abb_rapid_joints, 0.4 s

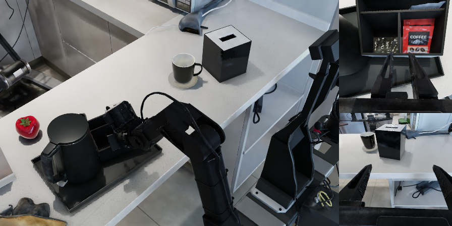R joints 0 4 -3 -2 0 2, 127 -327 176, 100 2 -5, 1 -100 -5, 101. L joints 1 108 -54 -10 -15 14, 427 301 104, 67 -23 -70, -33 -94 0, 25. Camera -207 745 972, 49 -51 -71, -72 -70 0
T_ROB_R: MoveAbsJ [0.4,4.4,-2.8,-1.9,0.2,2.3], vmax, fine, tool0;
T_ROB_R: g_MoveTo 101.0;
T_ROB_L: MoveAbsJ [1.2,107.8,-53.8,-10.1,-14.9,14.4], vmax, fine, tool0;
T_ROB_L: g_MoveTo 25.0;

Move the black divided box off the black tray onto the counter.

T_ROB_L: MoveAbsJ [-0.1,114.5,-55.6,-15.3,-14.0,13.4], vmax, fine, tool0;
T_ROB_L: g_MoveTo 23.7;
